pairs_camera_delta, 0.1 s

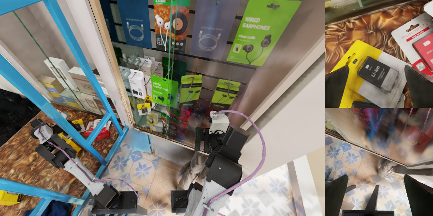R 192 134 607, -1 -30 95, 100 -3 0, 87. L -604 119 972, 40 -35 85, 86 46 -22, 87. Camera 866, -3 -62 -78

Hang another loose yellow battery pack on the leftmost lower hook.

R: position x=+0 y=+0 z=+0 rotation rx=+0.1 ry=+0.0 rz=+0.0 | L: position x=+2 y=+4 z=+3 rotation rx=-0.4 ry=-0.2 rz=+0.3 grip=+1
